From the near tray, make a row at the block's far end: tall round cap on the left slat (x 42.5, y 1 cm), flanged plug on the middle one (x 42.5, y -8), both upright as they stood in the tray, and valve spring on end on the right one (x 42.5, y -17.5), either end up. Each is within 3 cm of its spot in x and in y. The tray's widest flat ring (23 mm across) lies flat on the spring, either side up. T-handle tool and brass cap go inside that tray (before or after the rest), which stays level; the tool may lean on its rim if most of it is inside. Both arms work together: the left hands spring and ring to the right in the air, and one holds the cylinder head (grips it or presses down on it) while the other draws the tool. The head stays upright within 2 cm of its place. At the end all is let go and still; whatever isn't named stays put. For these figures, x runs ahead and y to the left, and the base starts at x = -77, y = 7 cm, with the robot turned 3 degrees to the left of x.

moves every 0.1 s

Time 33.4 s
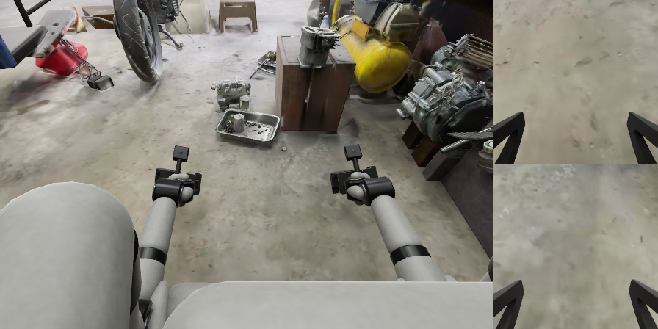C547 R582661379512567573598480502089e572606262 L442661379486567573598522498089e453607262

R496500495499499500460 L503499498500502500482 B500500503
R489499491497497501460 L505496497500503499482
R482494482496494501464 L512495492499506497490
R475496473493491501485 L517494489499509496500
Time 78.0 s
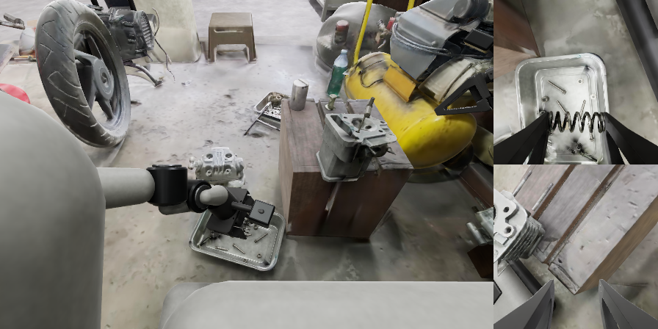C547 R596573354439576524570538560037e618519259 L499632321544590499462518409046e417539277

R495505470492497506500 L524486485499502490490
R496508463490497507500 L533482481499504487490
R497502477495498504500 L519491487499502492490
R491505477495498505500 L520492488498501493490
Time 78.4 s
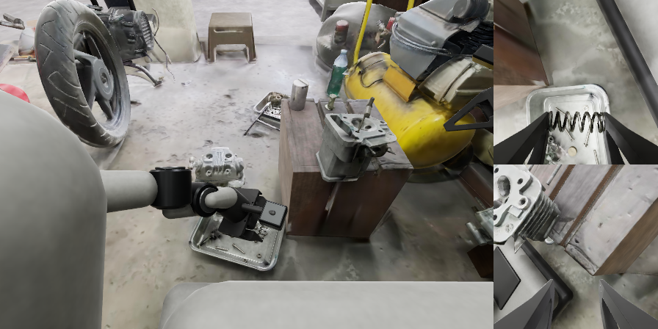C547 R596576344433572516566549557037e618514254 L509626317556583498462523410046e417540276

R484510471492497507500 L528490487498502491490
R483516463489497508500 L537487484498503488490e502517503
R487510475494498505500 L528490489499502491490e502514502
R486508475494498505500 L527490490500502491490
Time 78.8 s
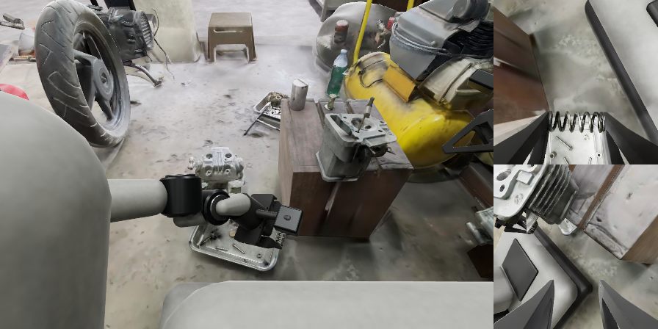C547 R593581334427568508562559552037e617512251 L519623312565576495463525411046e418544277

R485510471492498506500 L530489490500503490490
R482514465490498508500 L538486486499504488490
R485510474493498507500 L527489491499502491490
R485508475494497506500 L527488491500502491490
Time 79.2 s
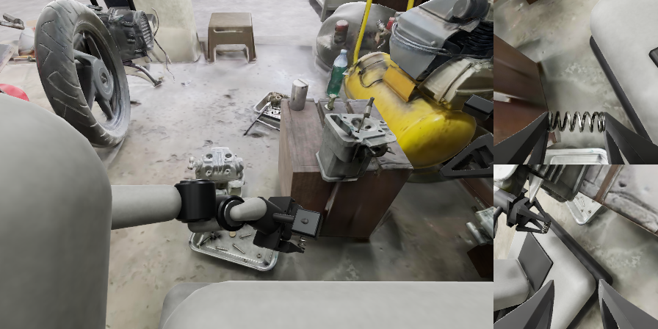C547 R589587324423563501557569545037e617510249 L530620308573567492464529412046e420549279

R484509471493497507500 L531487490500502489490
R482513465491498509500 L538484487499504487490
R486510474493499507500 L526489491499503492490
R484508477494498506500 L525490493500502492490
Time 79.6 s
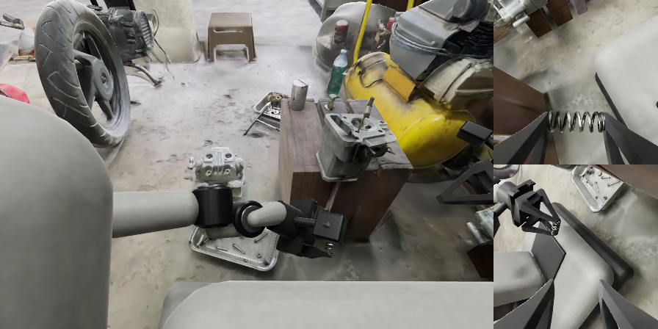C547 R586593313418557495552577538037e616510248 L541615303582557488464533413046e423556281

R481508474493497507500 L529490492500501490490
R479511470492498508500 L534488489500502489490
R484509476494498506500 L526490492500502492490
R484505483496498505500 L520492494500502493490
